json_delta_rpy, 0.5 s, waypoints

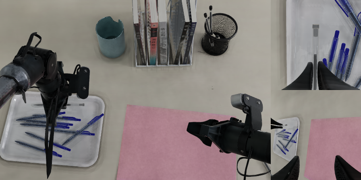R 221 -133 134, 40 67 -62, 4 -70 -72, 47. L 317 210 49, -2 0 -100, -100 0 2, 7. Camera 3 -4 853, 40 2 -92, 1 -100 -2

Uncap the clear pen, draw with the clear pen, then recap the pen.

{"right": {"position": {"x": 0.3, "y": 0.0, "z": 0.1}, "rotation": {"roll": 0.0, "pitch": 0.0, "yaw": -0.1}}, "left": {"position": {"x": 4.4, "y": 0.7, "z": 11.0}, "rotation": {"roll": 0.6, "pitch": -1.3, "yaw": -0.5}, "grip": 0.00}}
